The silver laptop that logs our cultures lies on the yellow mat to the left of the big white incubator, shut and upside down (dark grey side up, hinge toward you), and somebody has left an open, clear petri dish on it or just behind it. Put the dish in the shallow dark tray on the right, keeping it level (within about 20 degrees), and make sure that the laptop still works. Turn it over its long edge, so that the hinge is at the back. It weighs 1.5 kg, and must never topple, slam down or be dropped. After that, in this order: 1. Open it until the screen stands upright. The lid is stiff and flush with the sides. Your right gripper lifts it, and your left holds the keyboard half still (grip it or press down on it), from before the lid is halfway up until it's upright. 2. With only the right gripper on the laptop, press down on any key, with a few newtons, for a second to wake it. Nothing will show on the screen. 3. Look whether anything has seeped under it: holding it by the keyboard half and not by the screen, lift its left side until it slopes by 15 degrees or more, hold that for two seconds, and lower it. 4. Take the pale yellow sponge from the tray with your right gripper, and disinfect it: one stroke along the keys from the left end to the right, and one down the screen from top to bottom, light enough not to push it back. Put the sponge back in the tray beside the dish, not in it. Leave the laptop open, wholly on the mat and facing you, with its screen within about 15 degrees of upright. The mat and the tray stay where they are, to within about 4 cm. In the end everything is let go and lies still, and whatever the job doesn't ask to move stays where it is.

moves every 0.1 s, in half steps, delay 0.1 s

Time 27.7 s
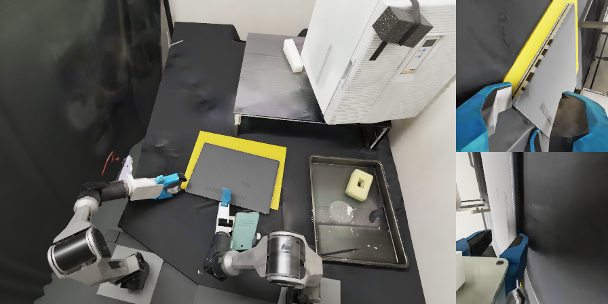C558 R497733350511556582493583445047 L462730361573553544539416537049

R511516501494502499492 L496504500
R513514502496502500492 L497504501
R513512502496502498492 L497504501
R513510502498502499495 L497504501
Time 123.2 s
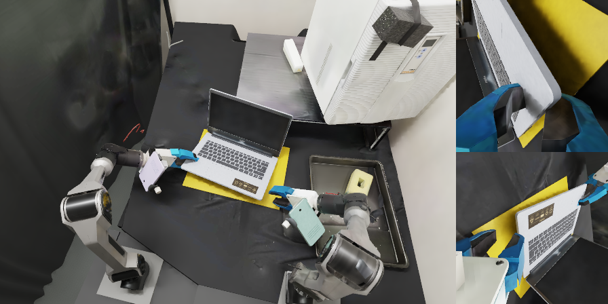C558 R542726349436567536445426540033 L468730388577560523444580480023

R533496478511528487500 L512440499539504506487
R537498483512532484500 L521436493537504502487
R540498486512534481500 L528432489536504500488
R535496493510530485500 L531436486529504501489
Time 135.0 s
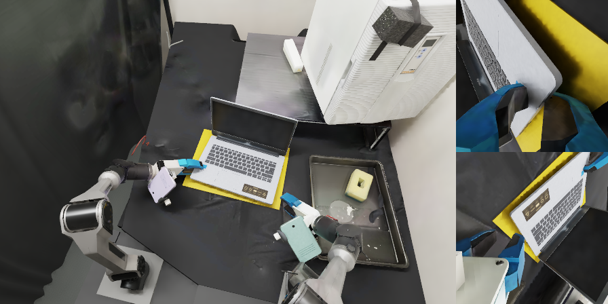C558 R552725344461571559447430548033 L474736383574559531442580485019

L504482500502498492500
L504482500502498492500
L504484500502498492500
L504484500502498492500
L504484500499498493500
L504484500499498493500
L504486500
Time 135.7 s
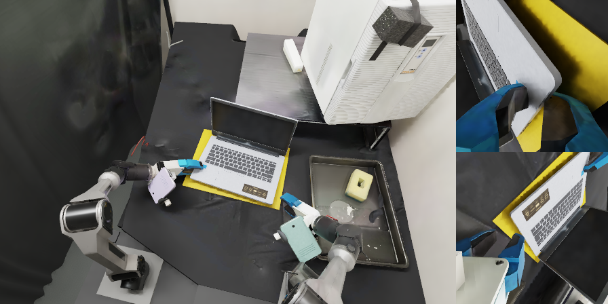C558 R552725344461571559447430548033 L474736383575559531443581486019

L504486500
L504488500
L504488500
L504488500
L504490500
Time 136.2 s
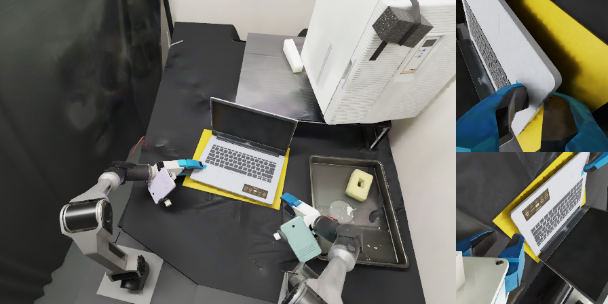C558 R552725344461571559447430548033 L474736383575558532443581485019

L504490502
L504490502
L504490502
L504490502
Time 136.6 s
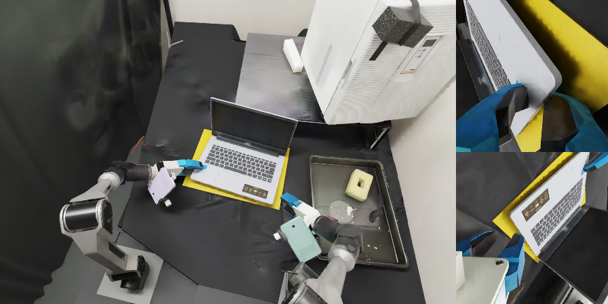C558 R552725344461571559447430548033 L474736383575558531444581484019

L504492502
L502492501
L502492501
L502492501
L502492501
L502494501
L502494501
L501494503
L501494503
L501496503
L501496503
L501496503
L501496503
L501496503
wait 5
L499500502502500501514
L499500502502500501510
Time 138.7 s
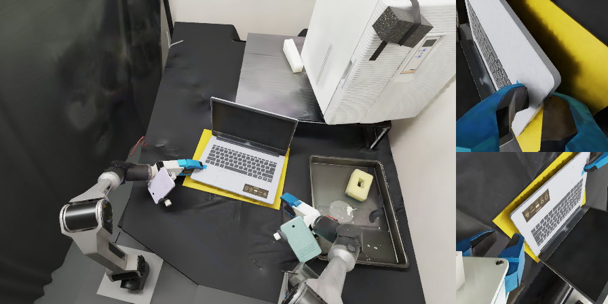C558 R552725344461571559447430548033 L474735383576558531445582484021

hold
L496508500
L496506500
L496506500
L493506501
L490508502
L487508505
L484506505
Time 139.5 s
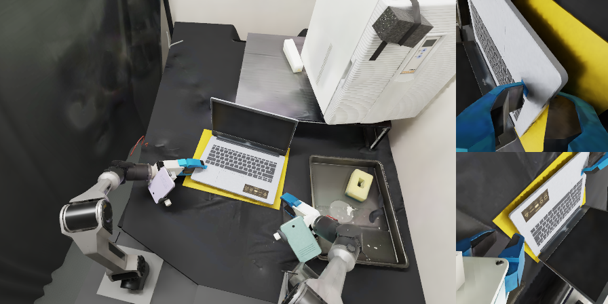C558 R552725344461571559447430548033 L475734383576557531445582485029

L481508506
L479508507
L479508507
L476508508
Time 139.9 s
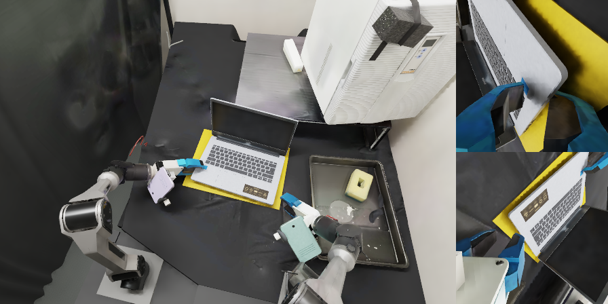C558 R552725344461571559447430548033 L474734383576557531445582486029

R489502495488498496500 L473508509
R476504490478496491500 L470508512
R472502489474500489500 L470506512
R478500489476504486500 L471506510
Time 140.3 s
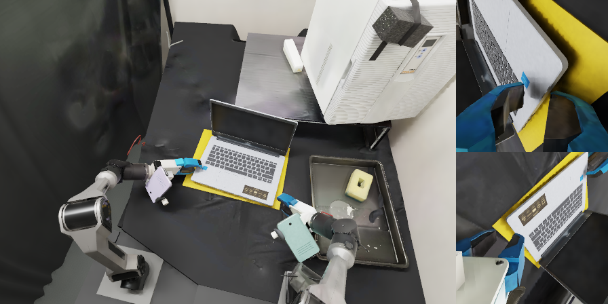C558 R548725343460575553445435552033 L472734384576557531445582486029

R479500492482512487500 L469504509
R480498495486516487500 L469502509
R485496499494520490500 L446506516494494504500
R486494502499520493500 L424504523491490505500
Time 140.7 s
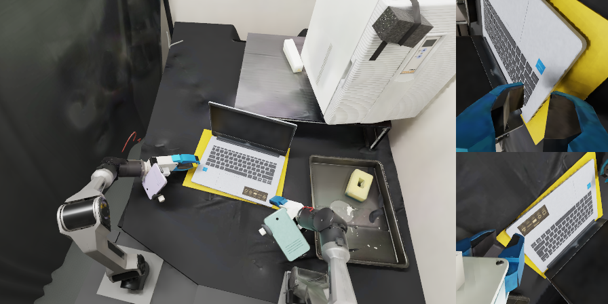C558 R542726340467583544444445562033 L470729386578553532447584489029

R493492505502516496500 L426512519488488505500
R490492506504516500500 L422516522487480505500
R487494505508518502500 L420516527485472504500
R487494505508516502500 L425518526487472505500
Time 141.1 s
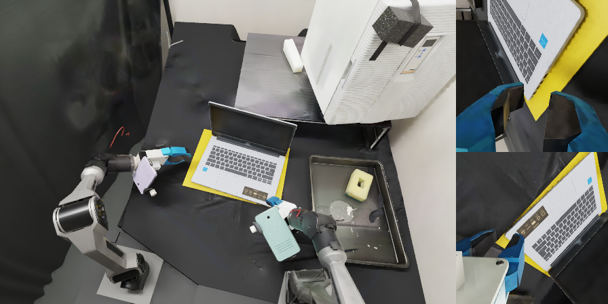C558 R539726339471584546449446567033 L461724391577552537450585485029

R491496505507516504500 L426514528489470504500
R493496505508514506500 L428514529489470504500
R490494506510512507500 L430516530489470504500
R490494506508510506500 L433520532489472504500
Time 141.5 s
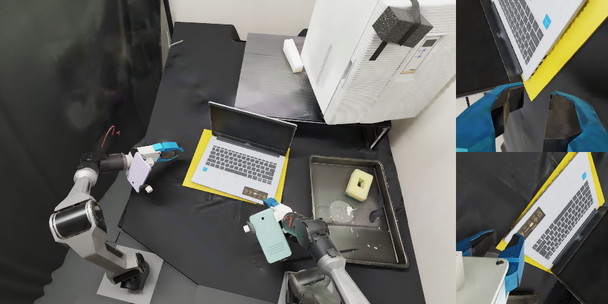C558 R536726338473582550457443570033 L454720394574551544454586477029

R496494509507508504500 L442524527491476505500
R497492510505506503500 L446526525491478505500
R498492508505504503500 L448526524493480505500
R496494507506504501500 L449528522493480505500
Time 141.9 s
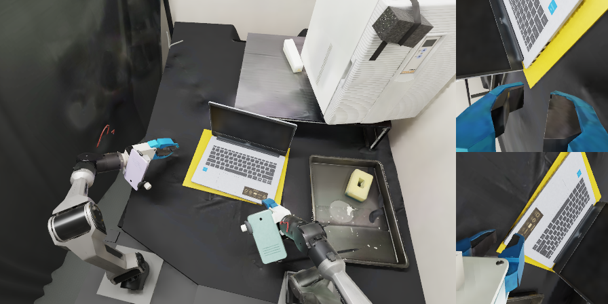C558 R535726338473580553463441571033 L449718396571551549457586472029

R496494507508502502500 L449528522493480505500
R498494508508504502500 L450528520492480507500
R498494508506502501500 L448528519492482507500
R498492508505502503500 L451530518492482507500
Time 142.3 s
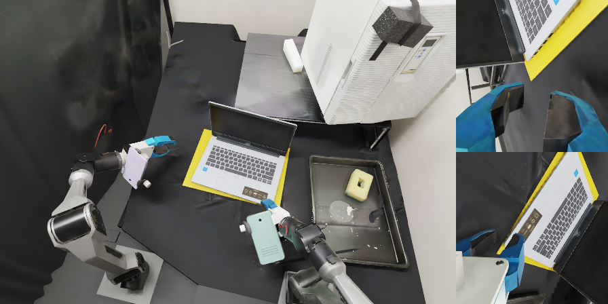C558 R534726337473579555466439571033 L447717398569550552459586470029

R500492509 L454532515492484507500
R500494509 L461536512492486507500
R500494509 L462536510492488507500
R500494509 L463536511492490507500
